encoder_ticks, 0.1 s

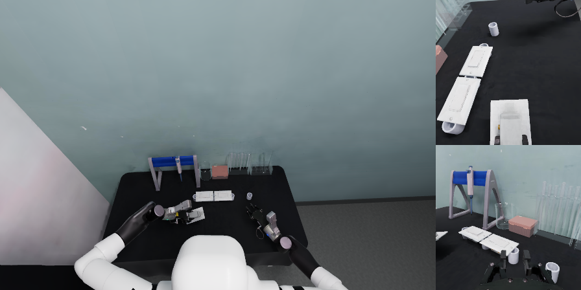R joints 1 58 -39 -96 49 -29 6, 456 -181 150, 79 61 0, 61 -79 -1, 26. L joints -52 62 74 -96 -34 16 -37, 429 163 93, 28 -63 -73, -95 -27 -14, 34. Camera -57 -2 1265, 67 1 -75, 1 -100 0
2064,2708,1600,959,2605,1716,2120,26,1456,2752,2887,951,1662,2234,1623,34

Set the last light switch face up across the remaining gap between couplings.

2077,2693,1592,950,2632,1737,2149,24,1576,2790,2855,871,1562,2127,1834,0
